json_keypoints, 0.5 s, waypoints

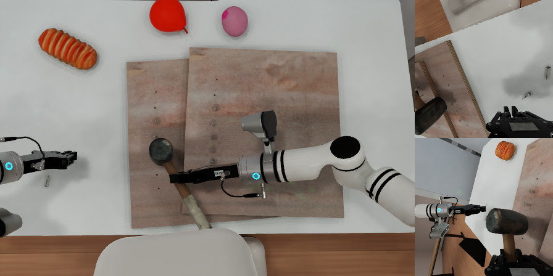R 240 21 95, -4 89 -45, 26 -43 -86, 24. L 293 253 58, 28 -46 -84, 24 88 -40, 10. Camera 144 -11 881, 22 -3 -98, -2 -100 3
{"right": {"points": [244.5, -86.0, 149.3, 233.7, 30.2, 113.9, 245.4, 11.4, 75.8]}, "left": {"points": [258.8, 308.3, 159.2, 296.6, 266.6, 52.1, 289.4, 240.2, 64.0]}}

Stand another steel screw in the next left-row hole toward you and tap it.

{"right": {"points": [258.7, -68.0, 138.4, 250.0, 43.4, 93.6, 255.3, 35.1, 76.3]}, "left": {"points": [261.4, 315.5, 143.1, 306.7, 288.4, 34.4, 285.7, 268.3, 34.5]}}
